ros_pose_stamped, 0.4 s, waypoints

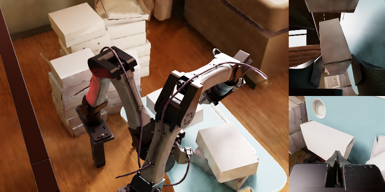R 351 11 404, 7 49 -87, 19 -86 -48, 0. L 236 -1 342, 95 24 -21, -19 -9 -98, 63. Camera -263 -744 1341, 32 64 -69, 89 -45 0
right_pose: {position: {x: 0.3514, y: 0.0112, z: 0.4041}, orientation: {x: -0.962, y: -0.081, z: -0.060, w: 0.252}}
right_gripper: {position: 0.0000}
left_pose: {position: {x: 0.2363, y: -0.0009, z: 0.3416}, orientation: {x: -0.621, y: 0.465, z: -0.396, w: 0.490}}
left_gripper: {position: 0.0631}

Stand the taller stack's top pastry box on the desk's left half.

right_pose: {position: {x: 0.3349, y: 0.0483, z: 0.3894}, orientation: {x: -0.959, y: -0.067, z: -0.097, w: 0.257}}
left_pose: {position: {x: 0.2336, y: 0.0046, z: 0.3098}, orientation: {x: -0.621, y: 0.487, z: -0.375, w: 0.486}}
left_gripper: {position: 0.0586}
